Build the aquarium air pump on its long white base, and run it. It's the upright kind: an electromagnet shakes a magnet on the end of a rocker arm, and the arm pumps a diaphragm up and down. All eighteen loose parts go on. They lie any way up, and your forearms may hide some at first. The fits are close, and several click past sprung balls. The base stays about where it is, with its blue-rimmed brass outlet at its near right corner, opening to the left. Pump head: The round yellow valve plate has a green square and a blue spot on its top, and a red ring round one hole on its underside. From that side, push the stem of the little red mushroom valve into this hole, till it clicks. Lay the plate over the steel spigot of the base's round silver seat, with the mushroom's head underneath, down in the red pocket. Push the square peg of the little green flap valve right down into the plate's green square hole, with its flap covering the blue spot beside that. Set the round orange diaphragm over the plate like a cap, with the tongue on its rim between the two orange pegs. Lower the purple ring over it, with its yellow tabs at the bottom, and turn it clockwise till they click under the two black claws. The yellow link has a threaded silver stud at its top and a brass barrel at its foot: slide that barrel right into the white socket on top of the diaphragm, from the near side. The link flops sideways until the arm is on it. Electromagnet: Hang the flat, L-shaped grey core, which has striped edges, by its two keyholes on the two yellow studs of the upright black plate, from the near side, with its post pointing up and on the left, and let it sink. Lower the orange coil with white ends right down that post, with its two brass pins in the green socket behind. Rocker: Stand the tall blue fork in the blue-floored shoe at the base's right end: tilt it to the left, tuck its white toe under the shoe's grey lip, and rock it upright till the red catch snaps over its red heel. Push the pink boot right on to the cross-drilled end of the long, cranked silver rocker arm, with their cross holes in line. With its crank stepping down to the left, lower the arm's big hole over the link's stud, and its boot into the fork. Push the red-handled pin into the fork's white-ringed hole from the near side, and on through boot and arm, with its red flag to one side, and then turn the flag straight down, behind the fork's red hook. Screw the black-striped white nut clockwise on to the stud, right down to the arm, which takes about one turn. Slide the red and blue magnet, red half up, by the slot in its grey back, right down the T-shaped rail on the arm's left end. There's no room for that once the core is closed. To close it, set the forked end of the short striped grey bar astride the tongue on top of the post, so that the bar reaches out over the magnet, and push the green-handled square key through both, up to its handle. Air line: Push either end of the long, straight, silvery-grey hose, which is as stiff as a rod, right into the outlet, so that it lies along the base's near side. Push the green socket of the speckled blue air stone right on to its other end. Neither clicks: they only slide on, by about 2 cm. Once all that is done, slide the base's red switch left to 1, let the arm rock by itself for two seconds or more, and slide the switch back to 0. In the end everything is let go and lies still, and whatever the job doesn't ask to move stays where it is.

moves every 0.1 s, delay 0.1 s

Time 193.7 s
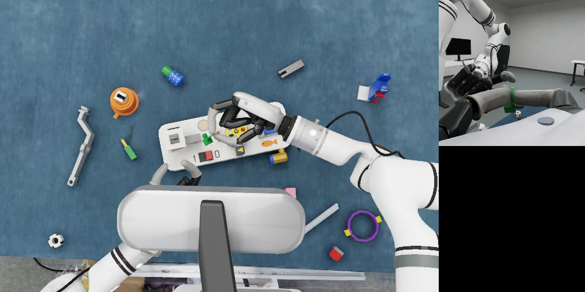C581 R496712286420479444444496583001e571667260 L479716273485479597591534522025e396682201

L518498505513496511500
L518499505512496512500
L518499506512496513500
L516498506511497512500
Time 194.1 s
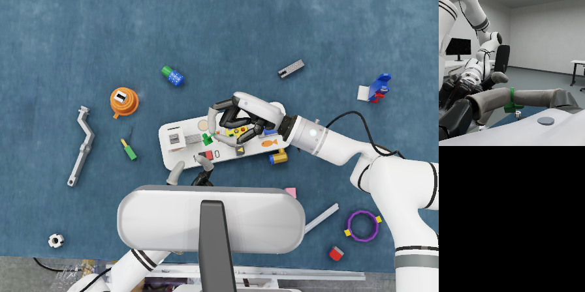C581 R496712286420479444444496583001e571667260 L486715275486458589583544534025e403693194

L513498505509498510500
L511499504507498508500
L507500502504499504500
L505500502503499504500
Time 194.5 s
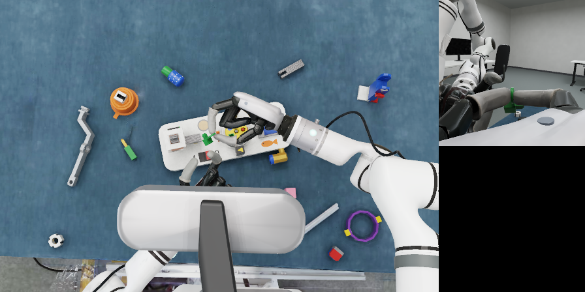C581 R496712286420479444444496583001e571667260 L491714276489445583576550542025e409699189

L506499502504499505500
L507499502504499505500
L507499502504499505500
L507499503504499506500
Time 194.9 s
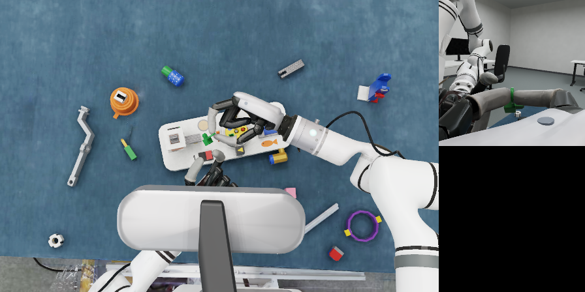C581 R496712286420479444444496583001e571667260 L494713276492440579572552546025e412701188

L505499502503499504500
L502500501
hold
hold
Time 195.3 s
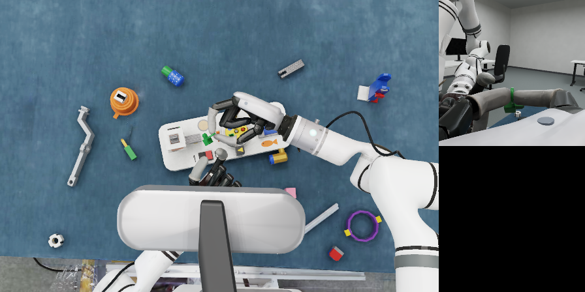C581 R496712286420479444444496583001e571667260 L495713277494437577569553549025e414702187

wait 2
L502503507501503502500
L503505513502506504500
L503505513503506505500
L499504510502504503500
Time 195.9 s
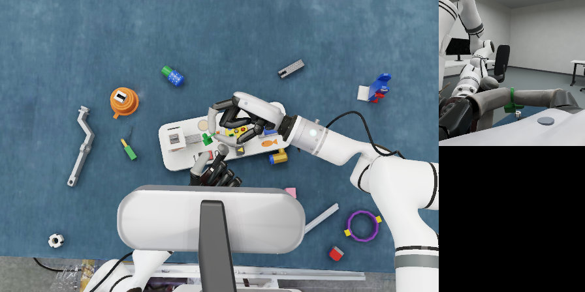C581 R496712286420479444444496583001e571667260 L496715280500435576570555546026e412702192

L496503507
L494502506
L495502506
L495502506
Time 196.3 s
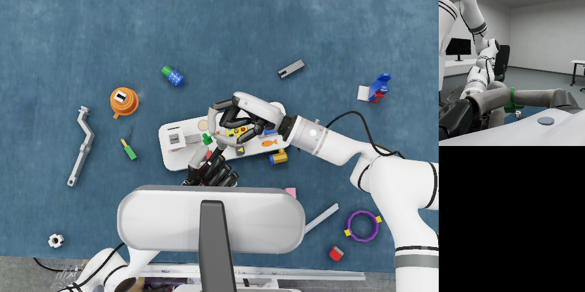C581 R496712286420479444444496583001e571667260 L495716283503434575570555545026e410701198

L494502505
L495502504
L497501502
hold
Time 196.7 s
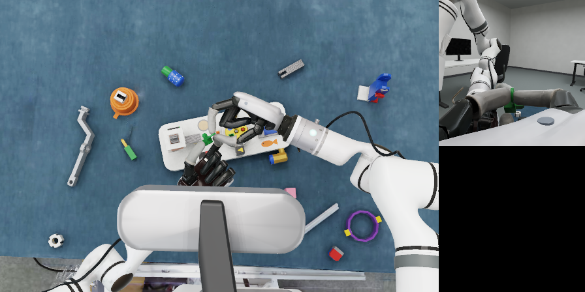C581 R496712286420479444444496583001e571667260 L494717284503434575570555545026e409700200

hold
hold
L499500500500500500472
L500500500500500500472
L500500500500500500493
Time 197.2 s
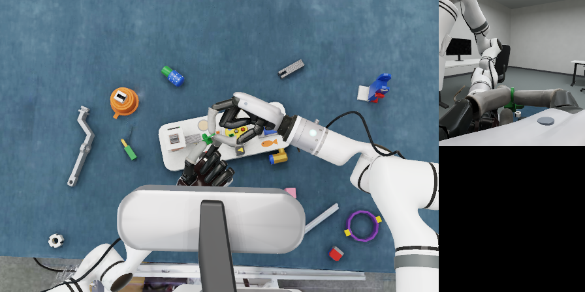C581 R496712286420479444444496583001e571667260 L493717284503434575570555545011e409700200

L500500500500500500493
L500500500500500500493
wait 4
R500500500500500500517
R500500500500500500517
R500500500500500500511
hold
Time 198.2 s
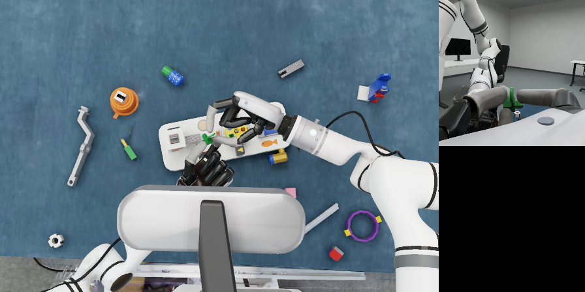C581 R496712287419479445444496583011e571666260 L493717284503434575570555545011e409700200

hold
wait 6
R510491506 L502505502495501495493
R520482513 L503510503491502489493
R518484513 L504508501493502491493
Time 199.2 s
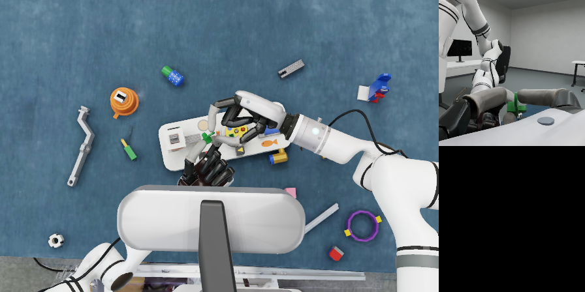C581 R498710288420478444444497582011e573665260 L493718285500438579573554542011e409700201

R522491505 L504507501494502492493
R531494500501501499500 L503508502492502491493
R535495501502503498500 L504508501492502491493
R534497497502503498500 L504508501491501491493
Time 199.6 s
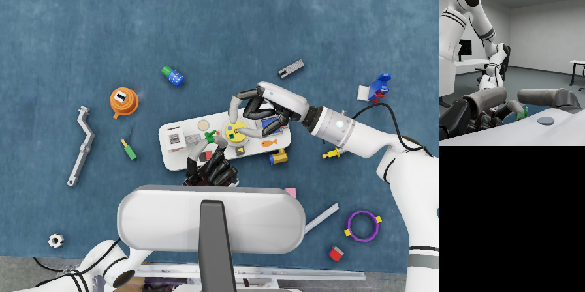C581 R509706290419480445445496583011e578661260 L494721286495448585581548534011e410700206

R536499494 L504509501491501491493
R537500494501502498500 L504509501491502491493
R523500497 L503506501495501495493
R523499496501502499500 L502505501495501495493
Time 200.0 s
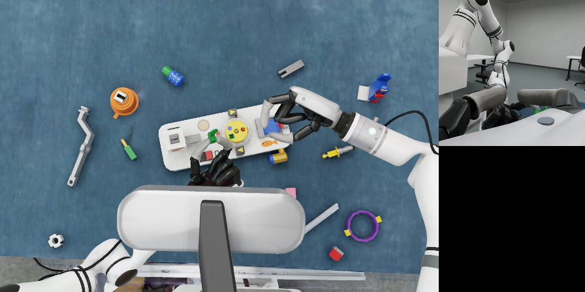C581 R522706287417483447447496585011e586659258 L496725287491460591586542527011e410700209

R530500493501502499500 L503508502492501493493
R538502494501504498500 L504509502490502492493
R524500496 L502506501494501495493
R523500496501502498500 L502505500494501496493
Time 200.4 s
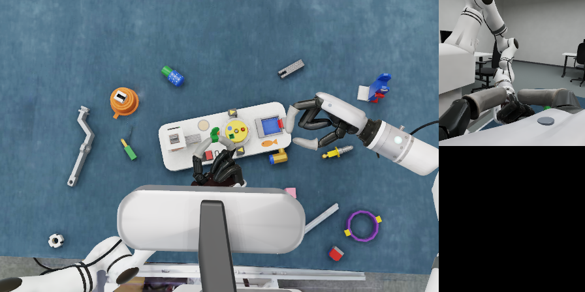C581 R533706285415485450450496587011e592659255 L497728288489471595590537522011e411700212

R530500494501502498500 L503509501491501494493
R538502493501503497500 L504510501490501493493
R524500495 L503506501494501496493
R523500495501502498500 L502506501494500495493
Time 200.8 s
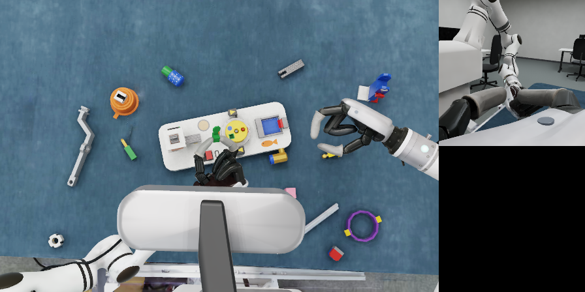C581 R546706282413488453453496588011e599659251 L498731289488484598594531516011e411699215

R530500493502502498500 L503509502491500494493
R537501492502504497500 L504511502489501493493
R523500495501502498500 L504506501493501496493
R523500493501502498500 L503506501494500496493
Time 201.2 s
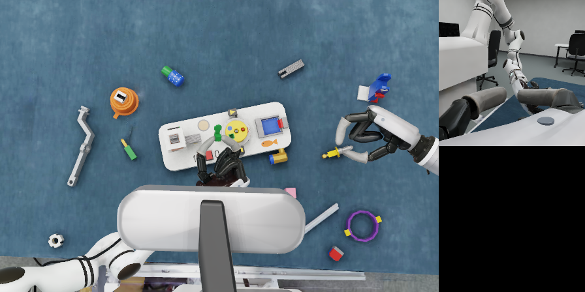C581 R557706279411492456456496590012e604659247 L498734290487498599596526513011e411699217

R529500491502503497500 L503509501491500494493
R537502489502504496500 L504510502489500494493
R523501493502503498500 L503506501493500497493
R522501491502503498500 L503506502493500496493
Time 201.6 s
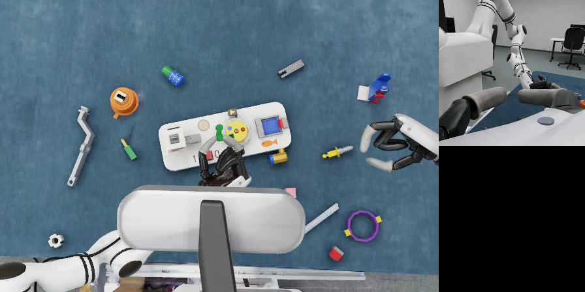C581 R567707276409496459459496591012e609660243 L499737290487510599597521511011e412698219

R527500487502504497500 L503509503490500495493
R534501484503506495500e521495477 L503511503489500495493
R521501490502504497500e515495483 L502507502493500497493
R519501487502505496500 L503507502493499497493
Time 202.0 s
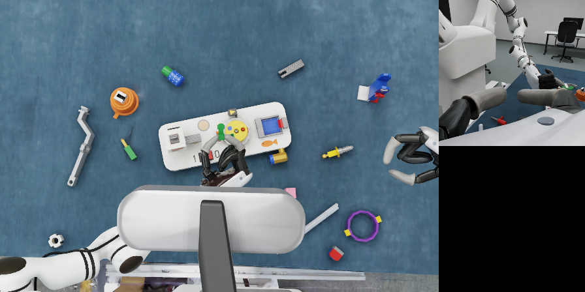C581 R577707270406501465465495593012e615659236 L500741291488524596598516508011e412698221

R522501480504507494500 L504510503490498495493
R527501475503509493500 L506511503489498494493
R516500485501506496500 L507514504486498493493
R505499495 L507519505483497493493
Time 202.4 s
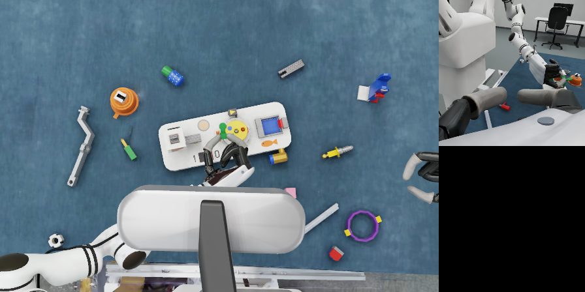C581 R586708262404511474474494596012e619656230 L502746293488542590599509509011e413698223

Re504497493 L506519506484495494493
Re505497492 L506518505486495494493
L505514503489496495493e507503506
L504511503493497497493
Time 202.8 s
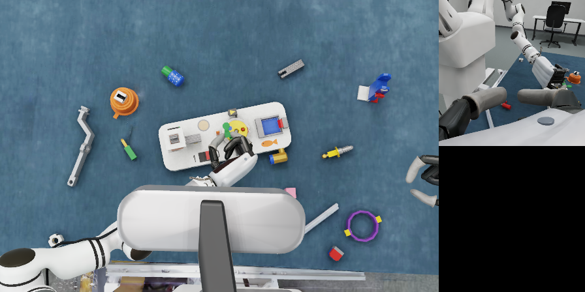C581 R586708262404511475474494596012e621655228 L504753295486560579599504515011e416699224

L504509502494497498493
L504509502495497498493
L503508502495497498493
Re504499493 L502508502495498498493
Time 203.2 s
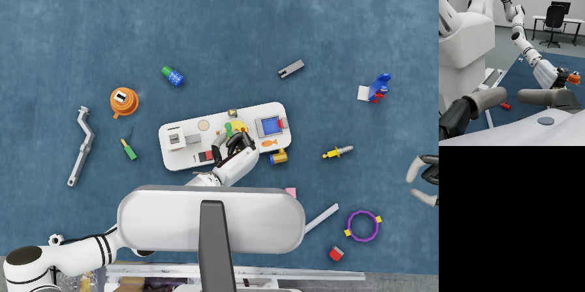C581 R586708262404510475474494596012e621655228 L505757296484566573598503519011e418701225

Re504498492 L503507502495498498493e504500506
L503506501496498498493
L502503500
L501502499
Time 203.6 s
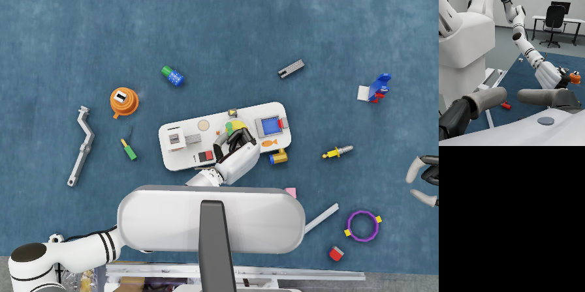C581 R586708262404510475474494596012e621654226 L506759296484570569598501521011e420701226

hold
hold
hold
hold
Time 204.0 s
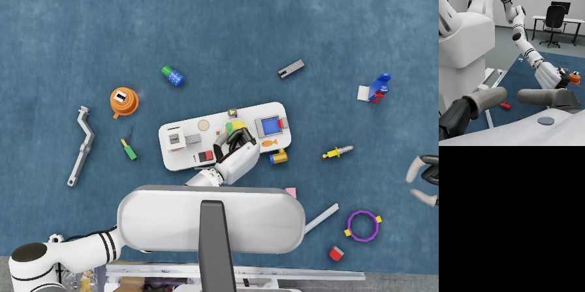C581 R586708262404511475474494596012e621654226 L506759296484570569598501521011e420701226

hold
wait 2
L501502500499501500493
L502505499497501500493
L500506499
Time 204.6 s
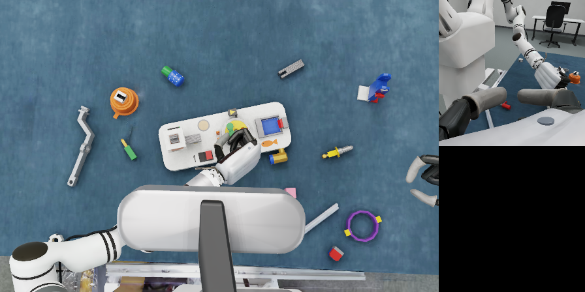C581 R586708262404511475474494596012e621654226 L506760296485571568598501520011e420701227

L499505500
L499504501
L500504500e502496508
L500504500e502496509
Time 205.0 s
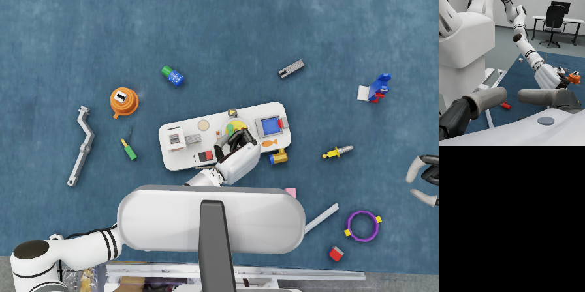C581 R586708262404511475474494596012e621654226 L507762296485572568598501520011e421701228

L499504500
L498502501
L499501500
hold
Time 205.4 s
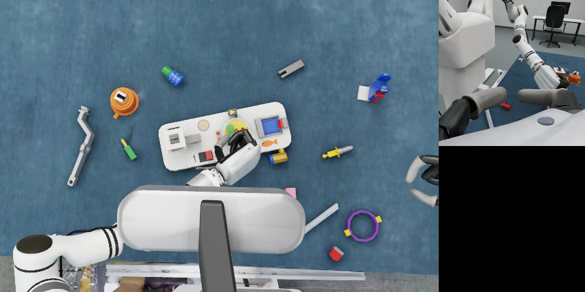C581 R586708262404511475474494596012e621654226 L506763296485572568598502520011e421700230

hold
L500503500
L500506500
L500505500
L500504499
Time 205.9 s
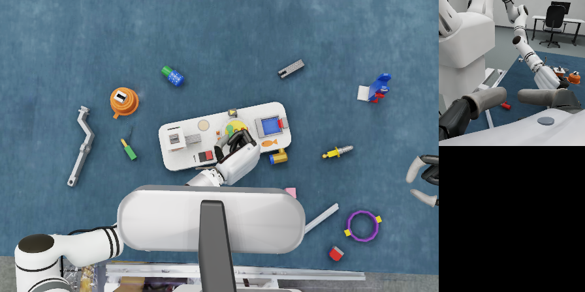C581 R586708262404511475474494596012e621654226 L506764296485572567598502520011e422700230

L500502499
Le501498504
Le500498504
hold
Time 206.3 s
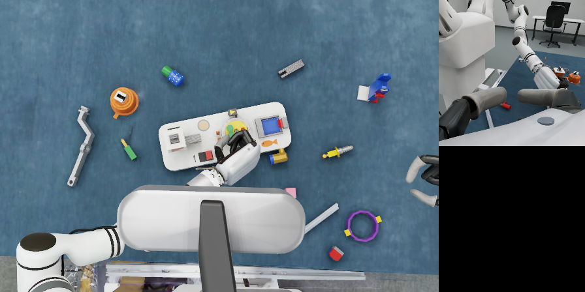C581 R586708262404511475474494596012e621654226 L506764296485572568598501520011e422700231

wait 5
L499502499
L499503499
L499503499
L499502499
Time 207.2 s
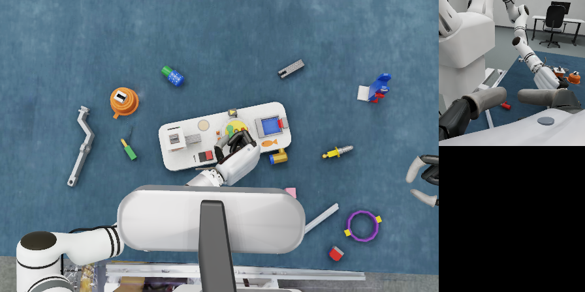C581 R586708262404511475474494596012e622654226 L506764296485572568598501520011e422700231

L499502499
L500502499
L500502500
L499502500
L499502499
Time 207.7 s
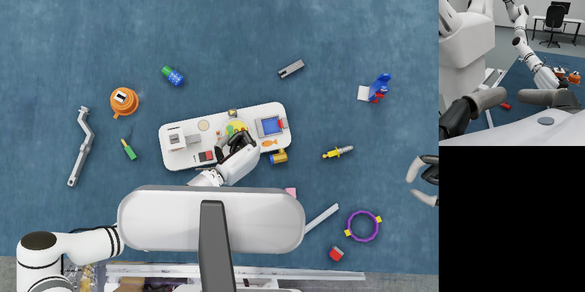C581 R586708262404511475474494596012e622654226 L506764296485572568598501520011e422700231

L499502499
L500502499
L500502499
L499502499
L499502499
L499502499
L499502499
L499502499
L500501500
L500500500
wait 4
L500500500500500500517
L500500500500500500517
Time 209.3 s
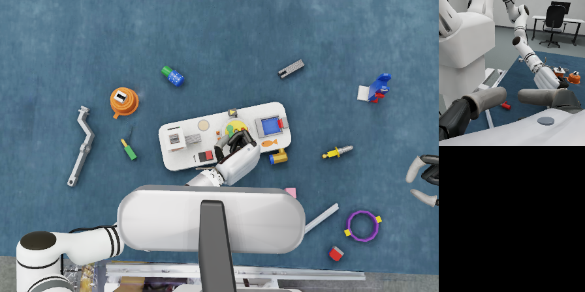C581 R586708262404511475474494596012e622654226 L506764296485572568598501520011e422700231

L500500500500500500513
L500498501501500499505
L501498501
L501498501
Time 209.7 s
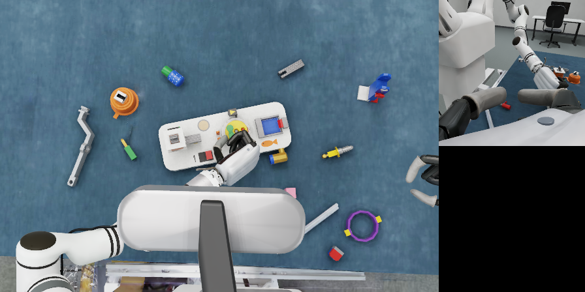C581 R586708262404511475474494596012e622654226 L506765296485573567598501520017e422700231

L501498501
L501498501
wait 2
L502483495
L504468489
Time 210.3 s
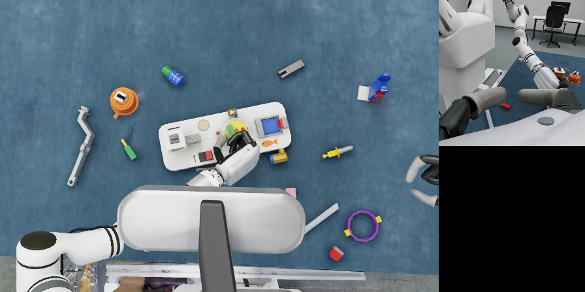C581 R586708262404511475474494596012e622654226 L506764295485572568598502520018e421699231

L497459492496496494500
L487459498492492491500
L477462507492489489500e477477503
L475466510491488487500
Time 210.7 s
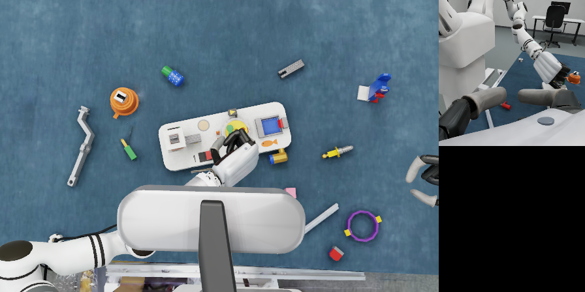C581 R586708262404511475474494596012e622654226 L502748293486579560596495529018e413695227

L473474512492488488500
L474480511492488488500
L472488511492488488500
L473490511492488488500
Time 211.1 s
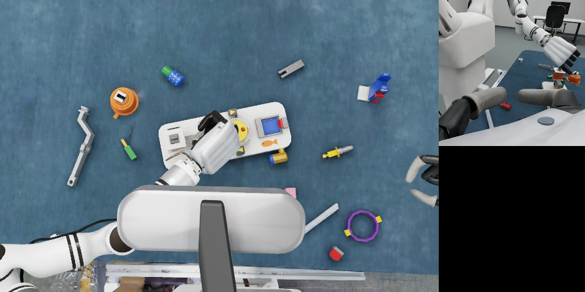C581 R586708262404511475474494596012e622654226 L493741297491587549589485544018e407690226

L473494511492489489500
L474495511492489488500
L473497511492488488500
L471498511492488489500e492491494
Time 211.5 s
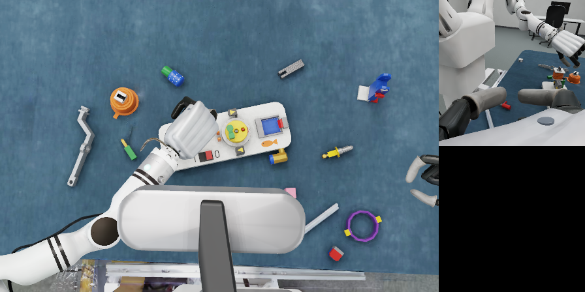C581 R586708262404511475474494596012e622654226 L483740301499594535577478560018e403688221

L472498511492488489500e492489496
L471497512493488490500
L472497512492488489500
L472498511492488489500
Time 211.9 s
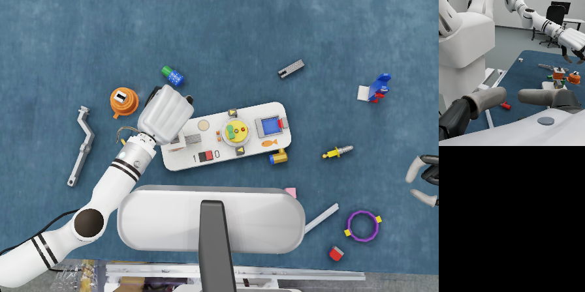C581 R586708262404511475474494596012e622654226 L473740305510597523562475575018e400685218

L472498511492488488500
L472498511492488488500
L471498511492488489500e493484503
L472498511491488489500e493482505
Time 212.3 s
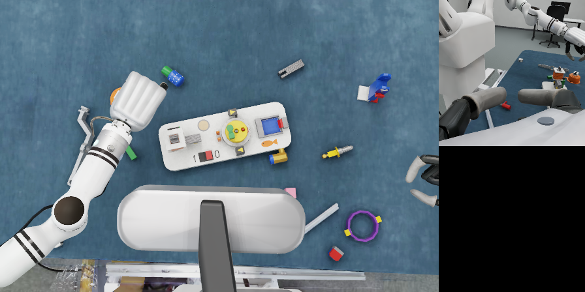C581 R586708262404511475474494596012e622654226 L461740310526596512541478589018e398681217

L472500511492489490500
L473501511492489488500
L473506511492489489500
L472509511492488489500
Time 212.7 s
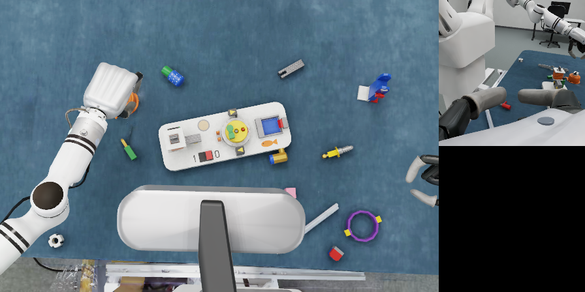C581 R586708262404511475474494596012e622654226 L452741313538592505525484595018e396677218

L476517510492489489500
L478523509493491491500
L485521507495493493500
L490517505497495494500
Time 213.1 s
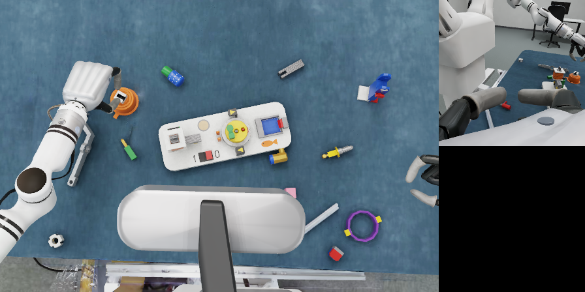C581 R586708262404511475474494596012e622654226 L442750317550586501508494600018e398679219

L492515505497496495500
L493514504497497496500e505506504
L494510503498497497500
L496508502
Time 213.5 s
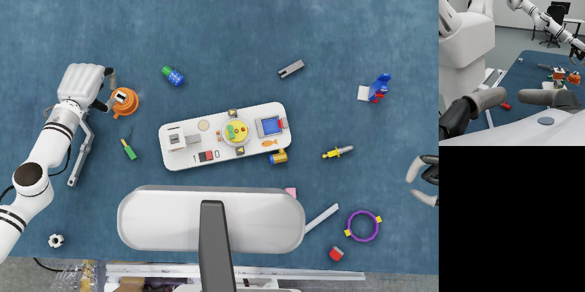C581 R586708262404511475474494596012e622654226 L439756319555583501503498600018e400682220

L497506502499499498500
L497505502499499498500
L497505503499498498500
L498505503
